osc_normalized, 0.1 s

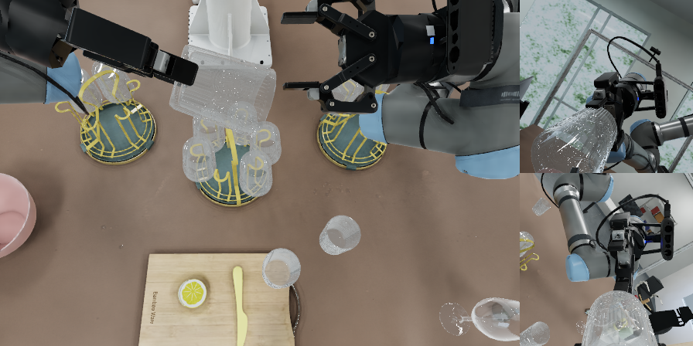R 595 -58 533, 17 92 -36, 60 19 78, 68. L 564 52 534, 1 -100 -1, -86 -2 51, 70. Camera 834 -16 815, -40 9 -91, 7 100 7

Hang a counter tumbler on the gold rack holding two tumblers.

[0.000, -0.012, 0.012, -0.074, 0.000, -0.030, 0.37, 0.003, -0.001, 0.010, 0.000, 0.110, -0.007, -0.86]
